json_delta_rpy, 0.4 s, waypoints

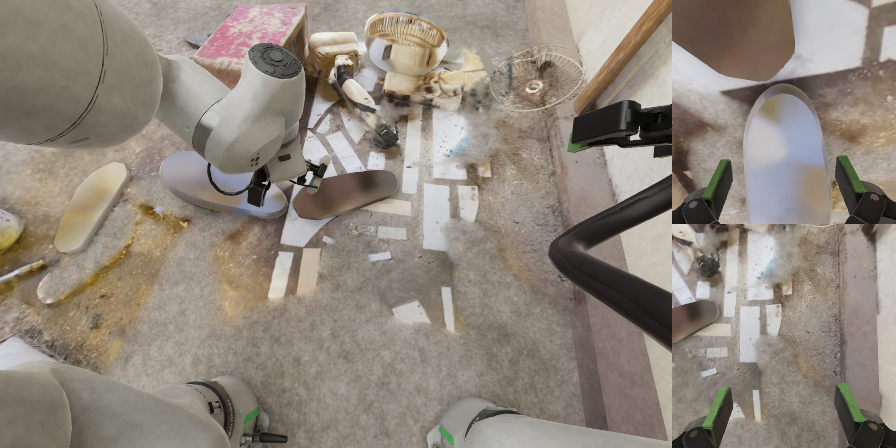R 350 -293 384, 47 0 -88, -2 -100 -1, 90. L 455 207 93, 5 27 -96, -98 21 0, 91. Camera 72 -2 700, 44 7 -90, 8 -100 -4

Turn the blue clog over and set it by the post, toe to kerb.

{"left": {"position": {"x": 4.2, "y": 25.8, "z": -70.1}, "rotation": {"roll": -0.3, "pitch": -0.3, "yaw": 2.0}}}
